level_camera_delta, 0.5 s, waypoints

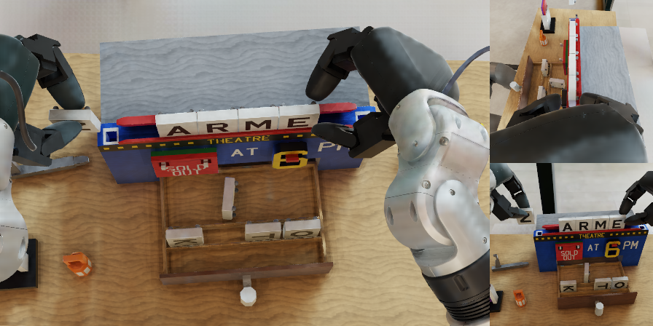R 70 641 255, -73 68 -7, -8 2 100, 24, tips -26 63 124, -26 94 123, -58 39 54. L -146 616 238, 48 87 5, 0 -6 100, 9, tips 12 74 122, 10 84 121, 46 35 50. Camera 880, 0 95 31, 100 0 0

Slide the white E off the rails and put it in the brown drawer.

R493504500502501500505t500500500i500499500 L509526502493492508491t500500500i500500500
